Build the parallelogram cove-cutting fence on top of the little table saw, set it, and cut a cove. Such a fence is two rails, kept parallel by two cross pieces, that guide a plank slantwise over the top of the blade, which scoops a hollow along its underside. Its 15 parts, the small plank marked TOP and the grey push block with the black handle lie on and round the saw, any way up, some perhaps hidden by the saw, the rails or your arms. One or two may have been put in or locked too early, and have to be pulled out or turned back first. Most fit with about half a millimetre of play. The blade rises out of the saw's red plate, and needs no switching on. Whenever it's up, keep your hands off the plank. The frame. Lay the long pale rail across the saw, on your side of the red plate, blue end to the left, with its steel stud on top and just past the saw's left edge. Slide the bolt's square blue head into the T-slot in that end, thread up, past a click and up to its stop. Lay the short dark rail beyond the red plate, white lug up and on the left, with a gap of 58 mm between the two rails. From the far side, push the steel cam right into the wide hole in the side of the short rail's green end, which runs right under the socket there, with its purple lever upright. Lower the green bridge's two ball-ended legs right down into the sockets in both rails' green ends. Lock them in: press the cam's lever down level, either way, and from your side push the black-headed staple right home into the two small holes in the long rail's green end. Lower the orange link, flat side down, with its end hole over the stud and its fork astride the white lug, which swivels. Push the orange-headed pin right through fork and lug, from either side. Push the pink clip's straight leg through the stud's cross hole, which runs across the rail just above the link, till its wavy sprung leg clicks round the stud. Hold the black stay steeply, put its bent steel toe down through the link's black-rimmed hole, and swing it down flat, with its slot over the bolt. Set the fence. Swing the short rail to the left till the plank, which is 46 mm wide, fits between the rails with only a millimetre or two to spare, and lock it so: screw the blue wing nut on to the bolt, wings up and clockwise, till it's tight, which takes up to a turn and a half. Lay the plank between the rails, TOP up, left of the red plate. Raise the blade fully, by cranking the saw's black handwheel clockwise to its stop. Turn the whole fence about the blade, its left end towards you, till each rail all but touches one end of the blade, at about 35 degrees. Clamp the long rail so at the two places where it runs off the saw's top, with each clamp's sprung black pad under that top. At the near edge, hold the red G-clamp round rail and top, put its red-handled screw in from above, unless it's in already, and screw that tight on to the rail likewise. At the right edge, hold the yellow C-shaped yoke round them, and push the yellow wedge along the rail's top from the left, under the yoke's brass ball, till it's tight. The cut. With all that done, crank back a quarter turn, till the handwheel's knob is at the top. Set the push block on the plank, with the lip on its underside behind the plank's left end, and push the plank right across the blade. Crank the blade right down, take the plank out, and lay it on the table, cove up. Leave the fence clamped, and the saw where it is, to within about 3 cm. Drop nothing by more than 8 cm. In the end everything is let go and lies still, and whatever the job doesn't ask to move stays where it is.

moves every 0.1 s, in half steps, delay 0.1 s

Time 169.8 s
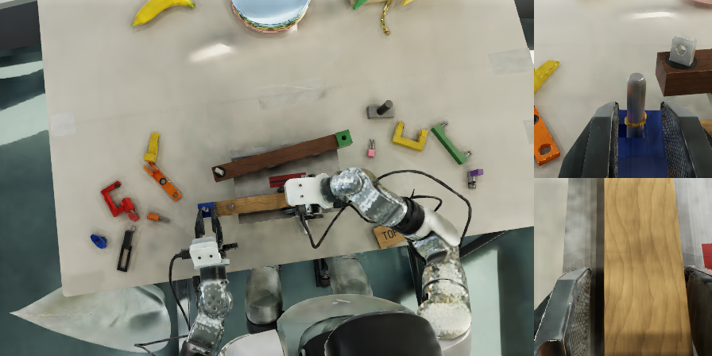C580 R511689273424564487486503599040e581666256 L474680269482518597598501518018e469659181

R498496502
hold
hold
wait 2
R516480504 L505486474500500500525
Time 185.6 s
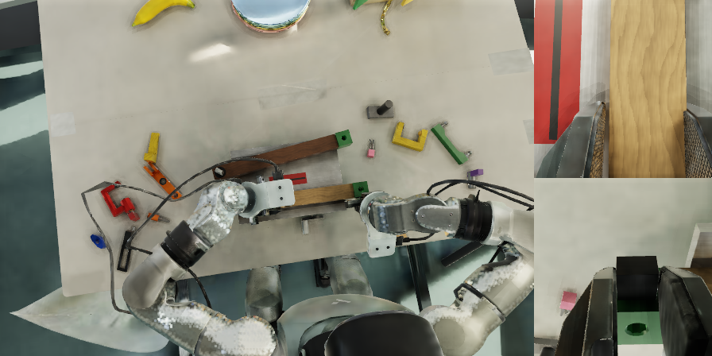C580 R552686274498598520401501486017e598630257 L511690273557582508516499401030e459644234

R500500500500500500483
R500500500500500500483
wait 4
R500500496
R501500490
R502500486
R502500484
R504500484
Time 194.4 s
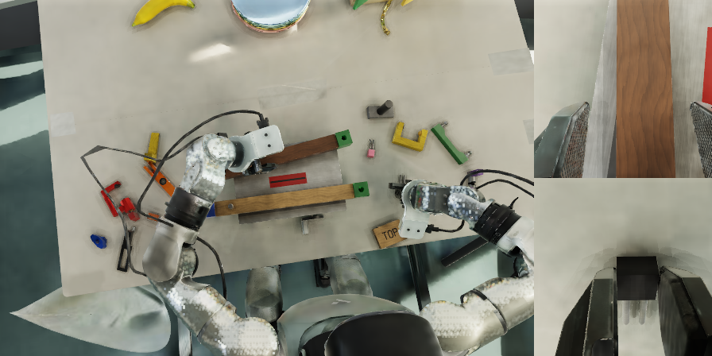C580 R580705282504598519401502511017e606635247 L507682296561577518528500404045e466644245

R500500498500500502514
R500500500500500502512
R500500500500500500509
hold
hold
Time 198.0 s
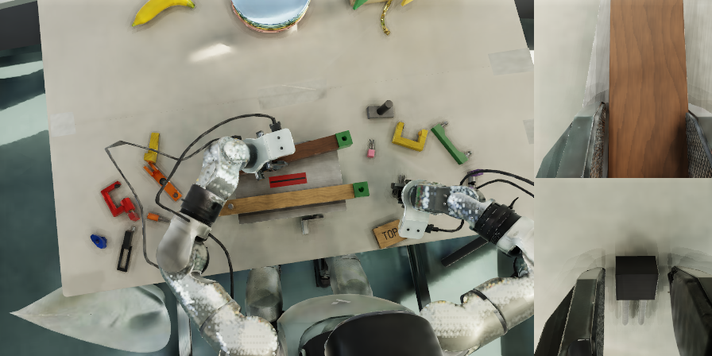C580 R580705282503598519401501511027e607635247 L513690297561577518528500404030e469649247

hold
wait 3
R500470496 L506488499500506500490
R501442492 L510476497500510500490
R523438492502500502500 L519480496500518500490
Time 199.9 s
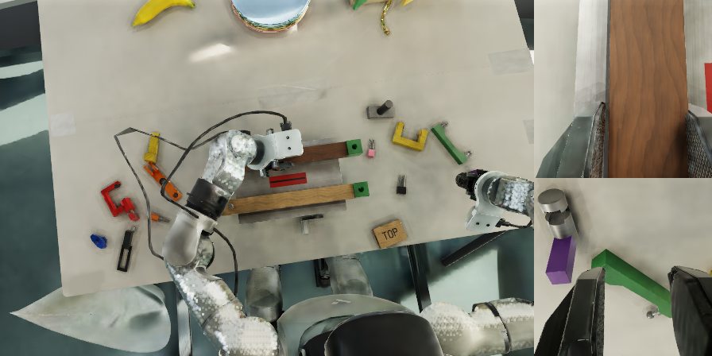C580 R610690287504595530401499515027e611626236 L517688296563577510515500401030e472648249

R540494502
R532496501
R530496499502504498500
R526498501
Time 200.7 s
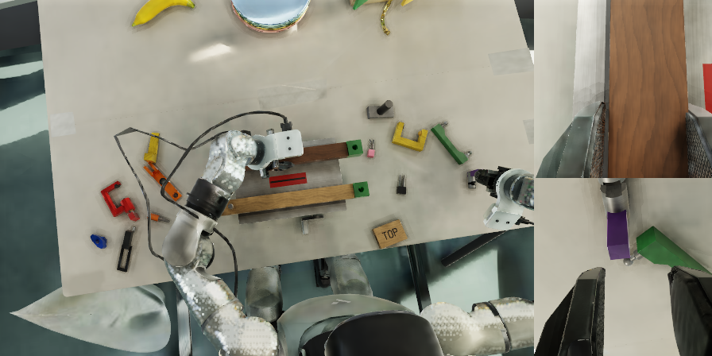C580 R619689289504594533401499517027e611627236 L517688296564577510515500401030e472647249

R512500497
R506500497
R508500497
R506500497
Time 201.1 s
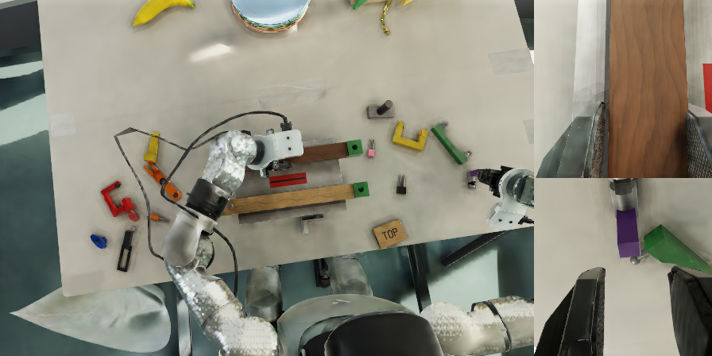C580 R620689289505594533401499517027e610627237 L517688296563577510515500401030e472647249

R506500497
R504500496
R504500496
R504500498
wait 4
L500506502
L500512502
L498514502
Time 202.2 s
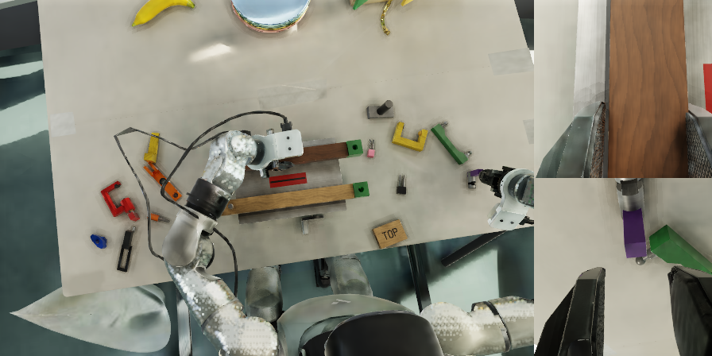C580 R621689289505594533402499518027e610627237 L517688296564577510515501401030e472648249

L500514498
L500512498
L502512498
L502510498
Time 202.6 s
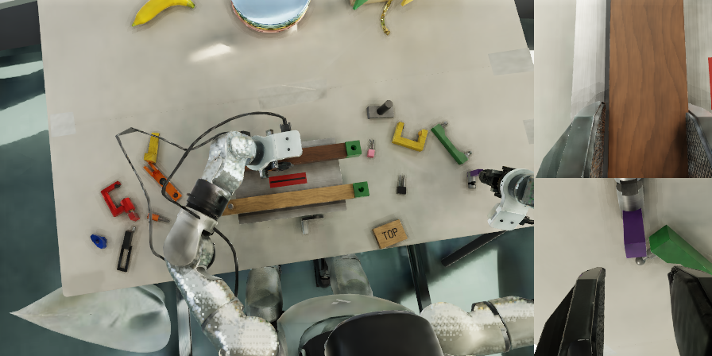C580 R621689289505594533402499518027e610627237 L517690296564577510515501401030e472648249

L502506498
L500506498
L500506498
L500504498
L500506498
L500504498
L500504500
hold
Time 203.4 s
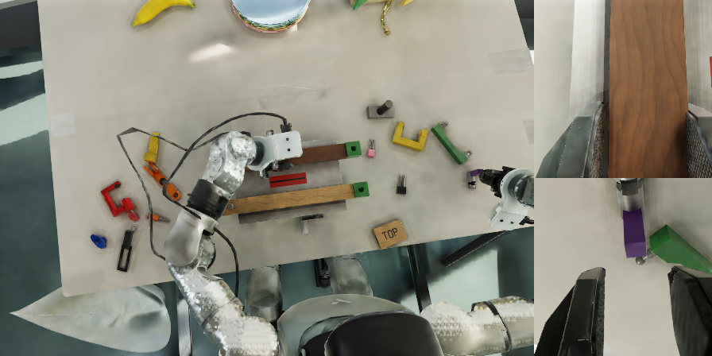C580 R621689289505594533402499518027e610627237 L517690296564577510515501401030e472649249

hold
hold
hold
R500516504502496498500
R501530508502492500500
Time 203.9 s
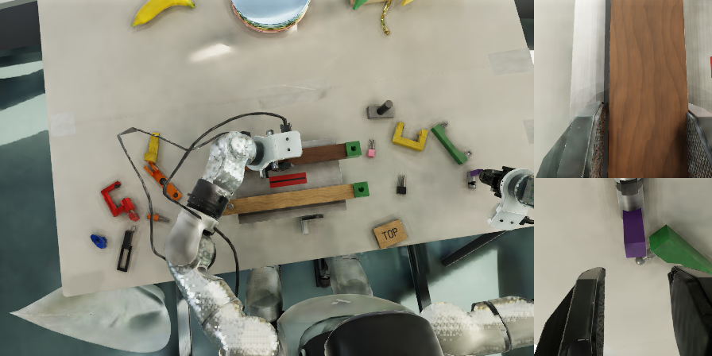C580 R621689289505594533402499517027e610627237 L517690296564576510514501401030e472649249

R503540512502490498500
R505536511502490498500
R507526507502494498500
R507520507502496498500
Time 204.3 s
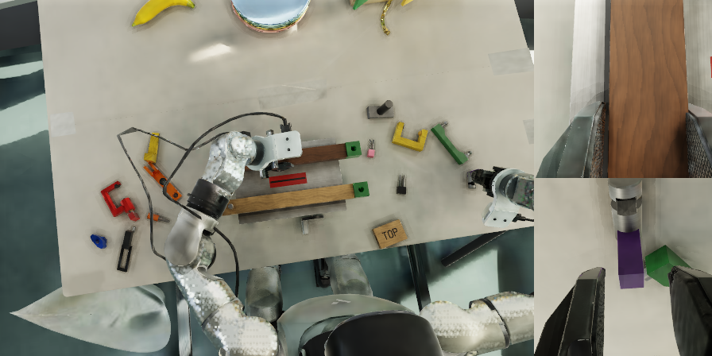C580 R621696291503594533401499511027e610630239 L517690296564576510514501401030e472649249

R505518507
R505518507500498498500
R506512505
R508512503
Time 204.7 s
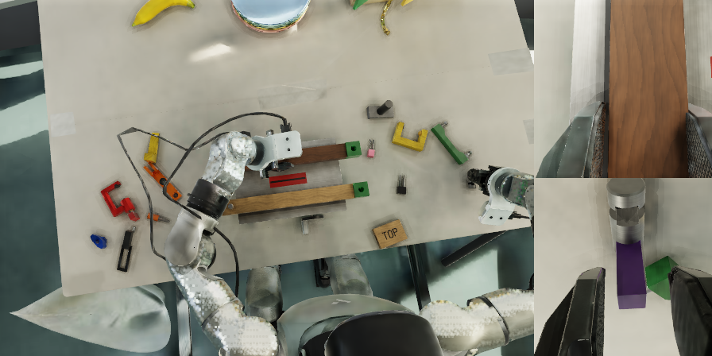C580 R620699292502594534400499509027e610632241 L517690296564576510514501401030e472649249

R508514503
R506516503
R506508503
R506502501
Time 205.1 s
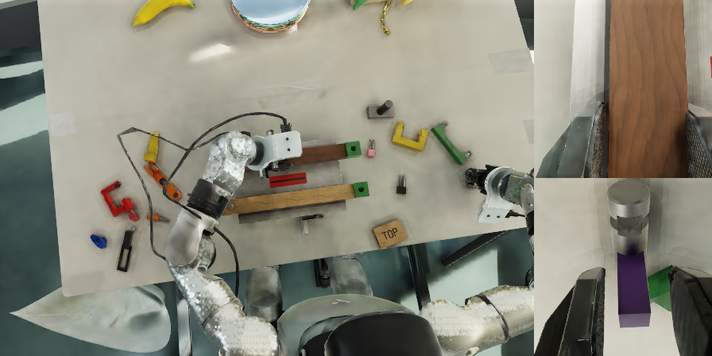C580 R621701293502594534400499509027e609633243 L517690296564576510514501401030e472649249

R506500499
R504500498
R504500498
R504500498
hold
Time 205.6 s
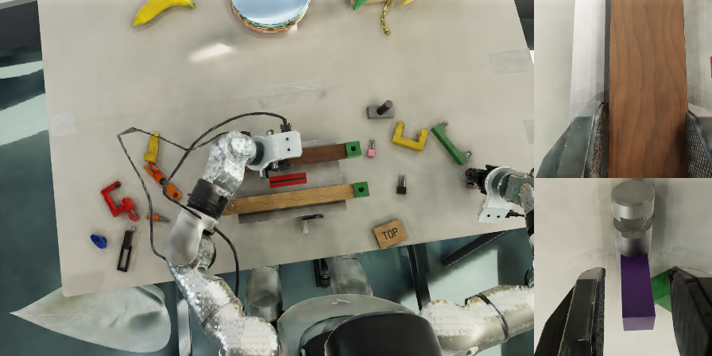C580 R621702293503594534400499509027e609633243 L517690296564576510514501401030e472649249

hold
hold
R502500500500500500472
R500500500500500500472
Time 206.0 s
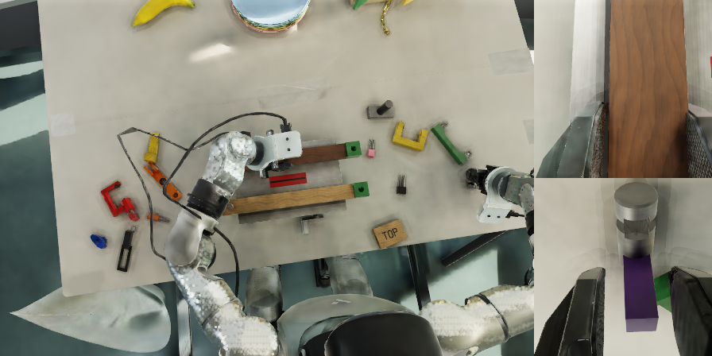C580 R621702293503594534400500509021e609633243 L517690296564576510514501401030e472649249

R500500500500500500486
R498500500500500500489
R498500500500498500489
R498500500500498500489
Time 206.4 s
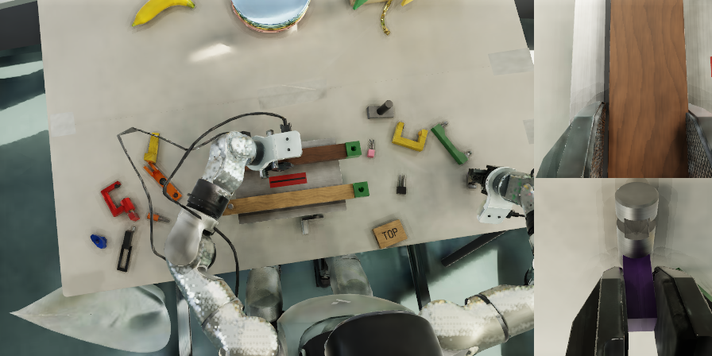C580 R621702293503594534400500509012e609633243 L517690296564576510514501401030e472649249

hold
hold
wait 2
R487474513
R473450523500498500490
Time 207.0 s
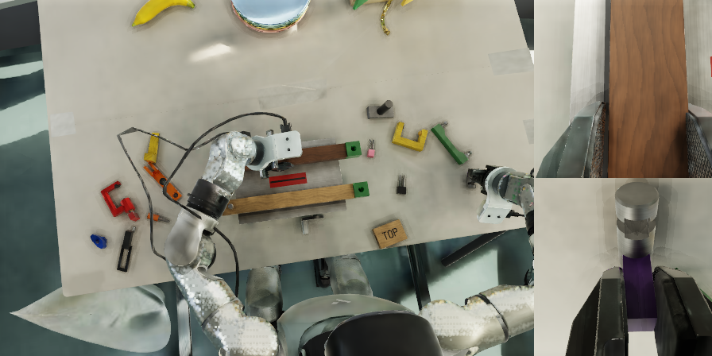C580 R621701293503594534400500508012e609633243 L517690296564576510514501401030e472649249

R454452535
R443470540498496502490
R437480545
R456486533
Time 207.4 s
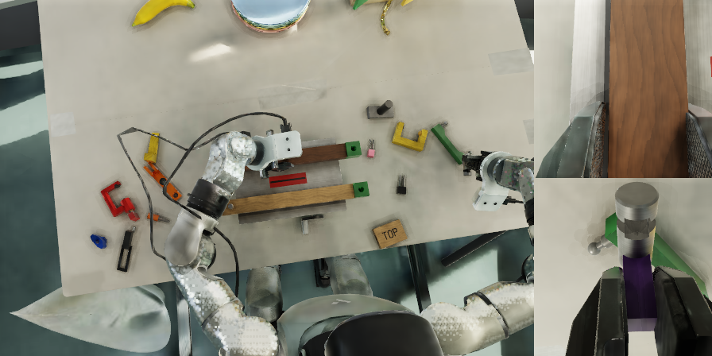C580 R613694300503594534400501506012e607631246 L517690296564576510514501401030e472649249

R454486531500498502490
R446484536500496502490
R429480547502494504490
R452486531
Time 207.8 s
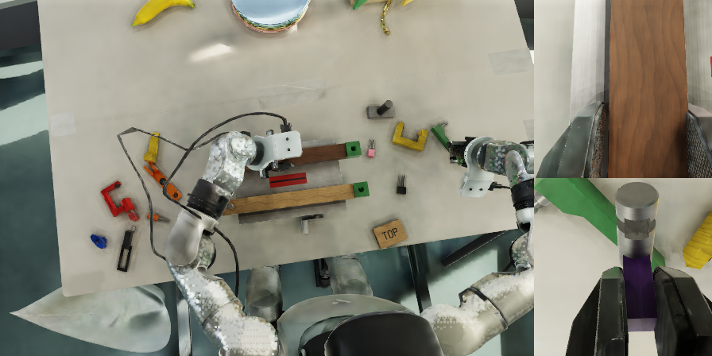C580 R605692306502594534400501503012e603632252 L517690296564576510514501401030e472649249

R449488527500498502490
R434488529500496502490
R414486535502492504490
R443488522
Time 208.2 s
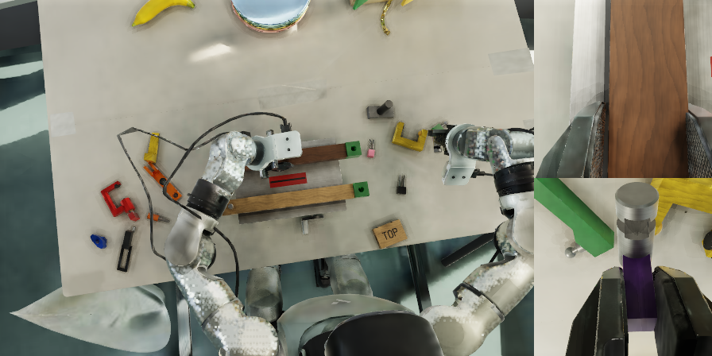C580 R595690312502594534400502500012e598632257 L517690296564576510514501401030e472649249

R444488520502496504490
R429490523500496504490
R408488528500492504490
R440490520
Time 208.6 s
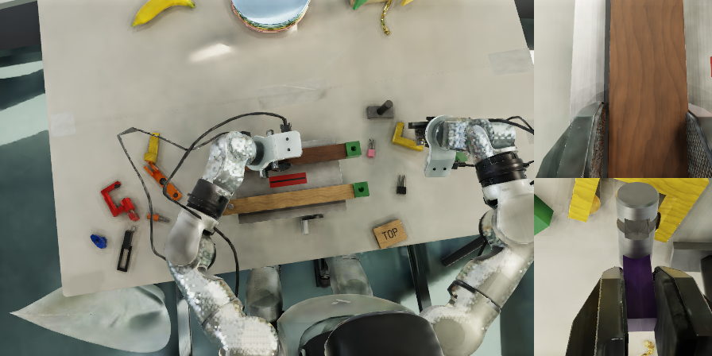C580 R584689315500594534400502497012e593633261 L517690296564576510514501401030e472649249

R444488518502496504490
R432488519502496504490
R409488522502492504490
R438488517
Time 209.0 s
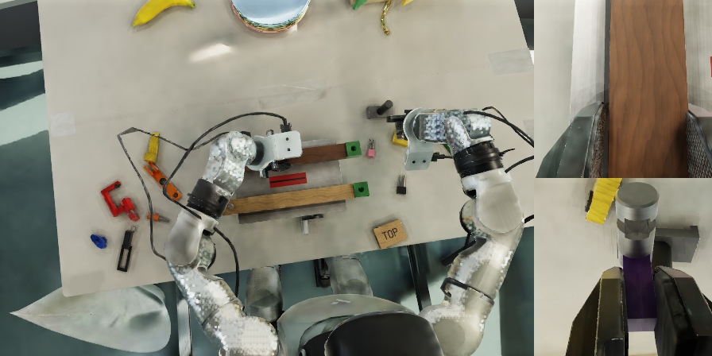C580 R574689318499594534400501494012e586633265 L517690296564576510514501401030e472649249

R441486508502496502490
R432484499500494502490
R412482497502492504490
R430482498501494506490
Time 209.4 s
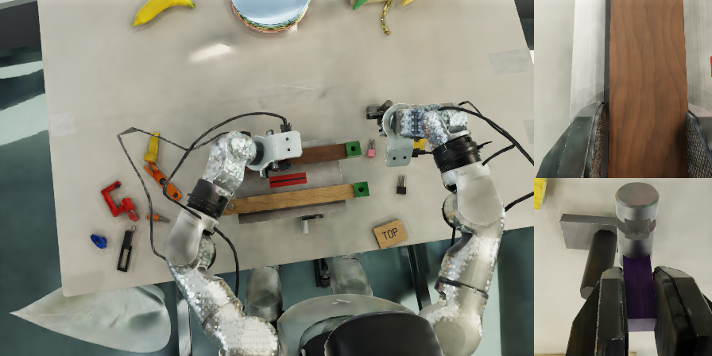C580 R564688319499594534400502491012e580634267 L517690296564576510514501401030e472649249

R442482494501494506490
R447482490502494504490
R445482488502494504490
R449484488502494504490
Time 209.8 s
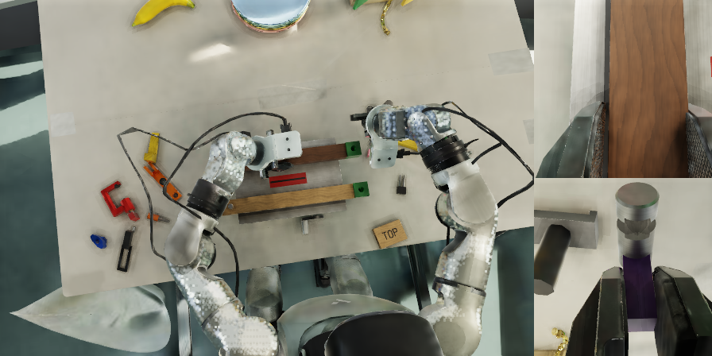C580 R556687318498594534401502489012e577634267 L517690296564576510514501401030e472649249

R455486489502494504490
R461486492501494506490
R463488492501494506490
R465488492500494504490e494508501
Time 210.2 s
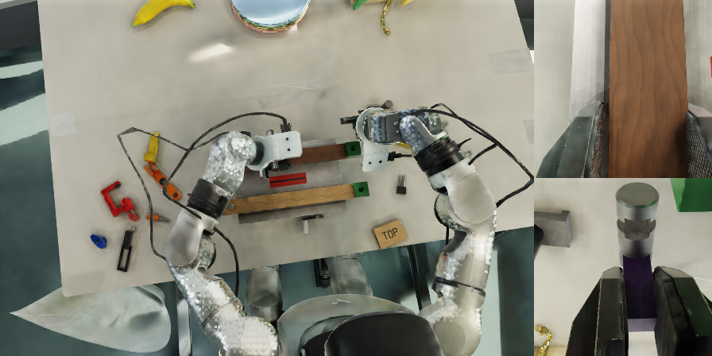C580 R551686317498594534401502488012e577634268 L517690296564576510514501401030e472649249

R465488492500496504490e492508501
R469488493500494504490
R480488498
R480490498
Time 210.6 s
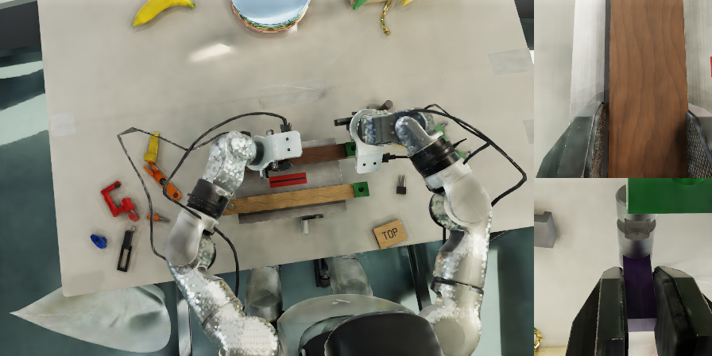C580 R548685316497594534401501487012e576635268 L517690296564576510514501401030e472649249

R482492498
R484492498
R484492498
R484492498
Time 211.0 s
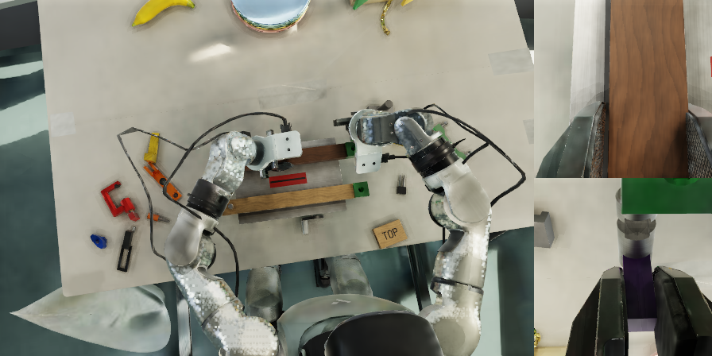C580 R548685315496594534401501486012e576635268 L517690296564576510514501401030e472649249

R488492499
R492494499
R494496499
R496498500
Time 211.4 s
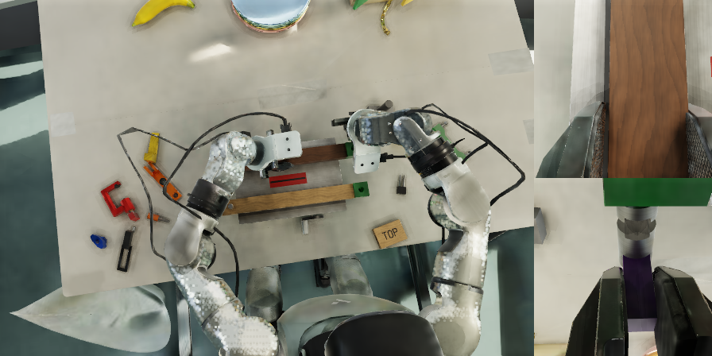C580 R547684315495594534401500485012e576635268 L517690296564576510514501401030e472649249

hold
hold
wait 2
R501502494500504500490
R499504490500506502490
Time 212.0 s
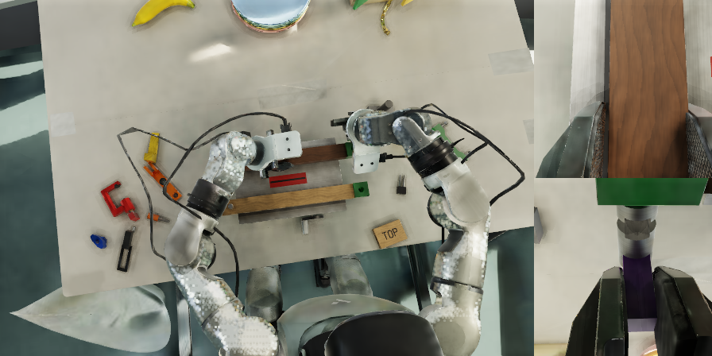C580 R546684315495594534401500485012e576635268 L517690296564576510514501401030e472649249

R499504488500506502490
R501502488
R503500490
R503502492
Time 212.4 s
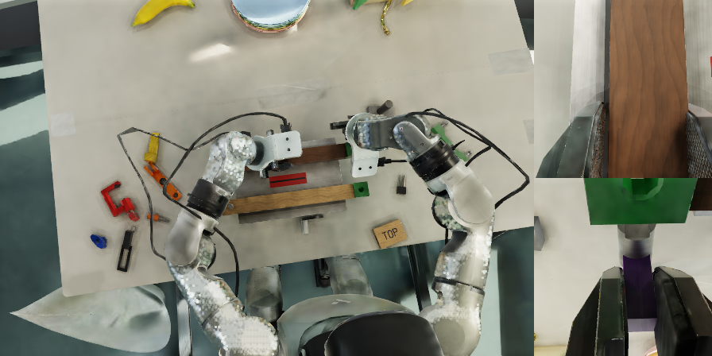C580 R546684313495594534401500487012e578636267 L517690296564576510514501401030e472649249

R503502490
R501504490
R501504492
R499504494
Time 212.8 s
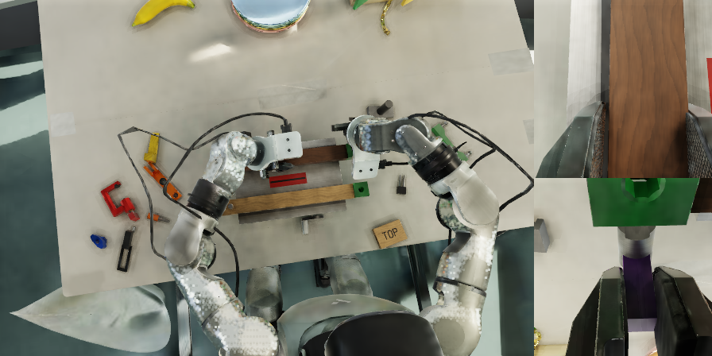C580 R547684313496594535401500488012e580636267 L517690296564576509513500401030e472649249

R499504494
R499504494
R499504494
R498502496
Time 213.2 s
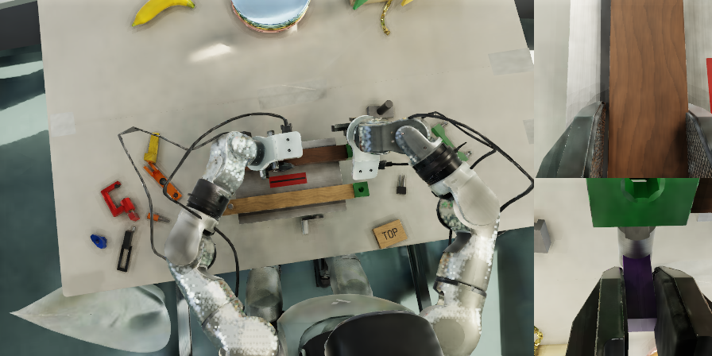C580 R547684312496594535401500489012e580636267 L517690296564576509513500401030e472649249

R500502496
hold
R498504498
R498504500500498502490 L498502502
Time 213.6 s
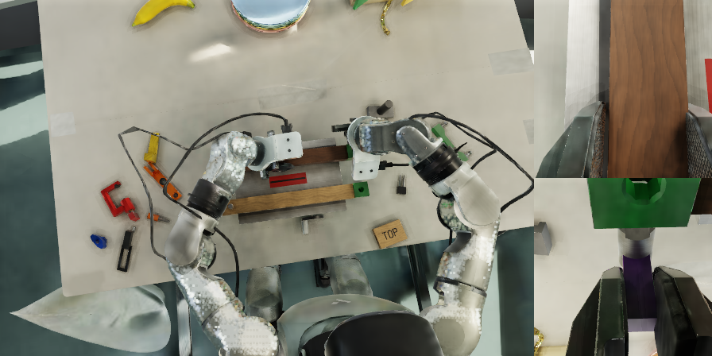C580 R547684312496594534401500489012e580636267 L517690295564576509513500401030e472649249

R496504502
R496504504 L498502502
R496504504 L498502502
R498506504 L498502502
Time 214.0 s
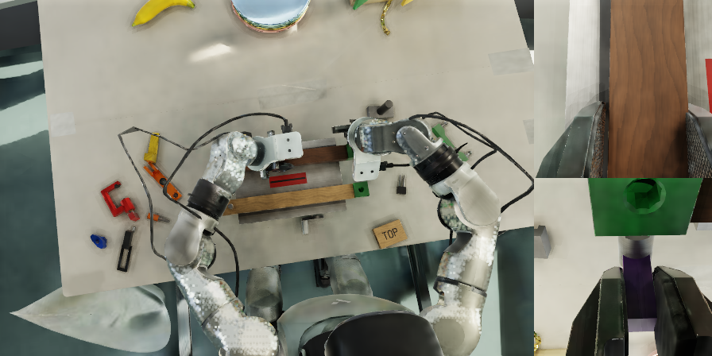C580 R547685311496594534401500488012e580636267 L517690295564576509513500401030e472649249

R500506504 L498502502
R500506504 L498502502
R502506504 L498502502
R504504504 L498502502
R502502504 L498502502
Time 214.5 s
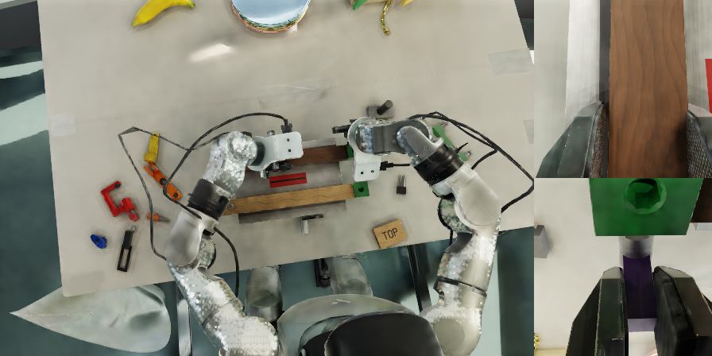C580 R547685311495594534401499487012e581636267 L517690295564576509513500401030e472649249

R502502504 L498502502
R502500504 L498502502
R500498504 L498502502
R498500504 L498502502
R498500504 L496502502
R496500504 L498502502
R496502504 L498502502
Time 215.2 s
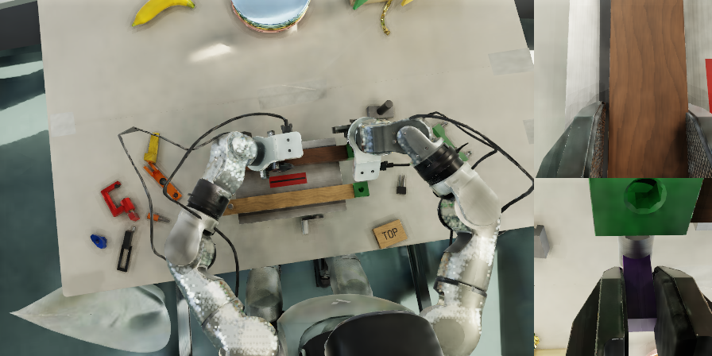C580 R547685311495594534401499487012e581636267 L517690295564576509513500401030e472649249

R498502504 L498502502
R500502504 L498502502
R500502504 L498502502
R500502504 L498502502
R500502504 L498502502
R500502504 L498502502
L498502502
L498502502
L498502502
L498502502
R500500496 L498502502
R501500490 L498504502
R502500486 L498502502
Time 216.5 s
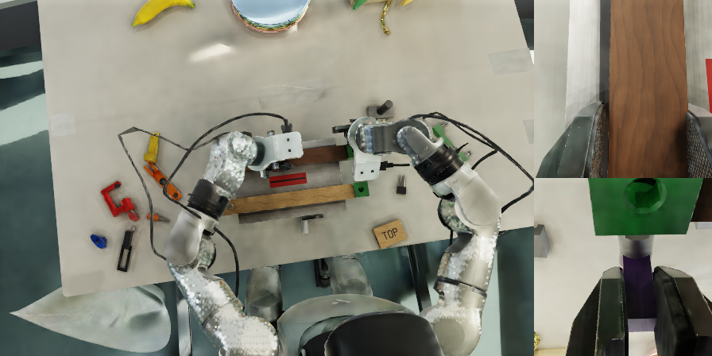C580 R547685312495594535401499488012e581636267 L517690295564576509513500401030e472649249

R502500482 L498502502
R502500482 L498502502
R502498486 L498502502
R502498486 L498502502
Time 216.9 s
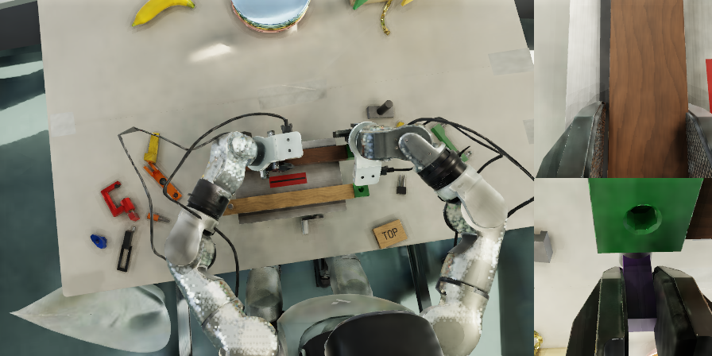C580 R547684309495594535401499488012e583637266 L517690296564576509513500401030e472649249

R502498484 L498502502
R501498488 L498502502
R502498486
R502498486 L498502502
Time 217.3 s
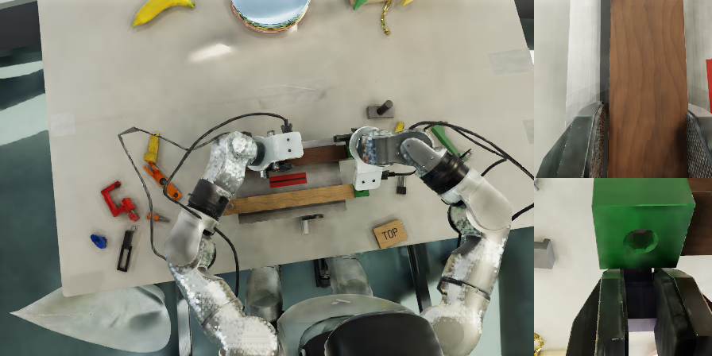C580 R547685307495594535401499488012e585637265 L517690296564576509513500401030e472649249

R501498488 L498502502
R501498492
R501498494
R501498494 L496502502
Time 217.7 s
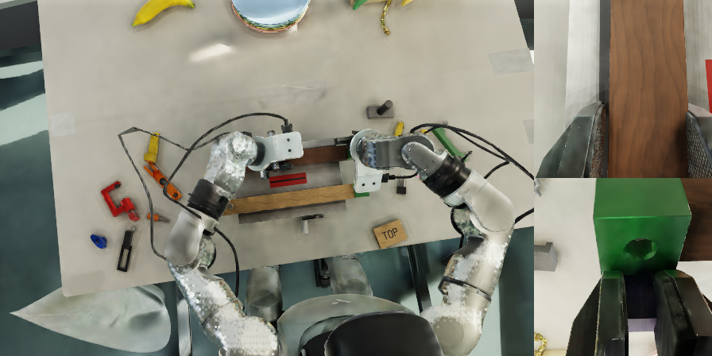C580 R548684306495593535401499489012e586637265 L518690295564576509513500401030e472649249

R500498496 L496502502
R500498496 L496502502
L496502504
L496502504
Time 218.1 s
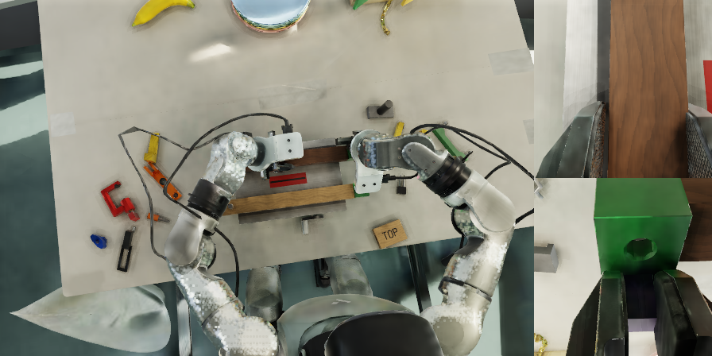C580 R548684306495594535401499489012e586637265 L518690295564576508513500401030e472649249

L496502504
L498502504
L496502504
R498498500500500500514 L496502504
R500500500500500500512 L496502504
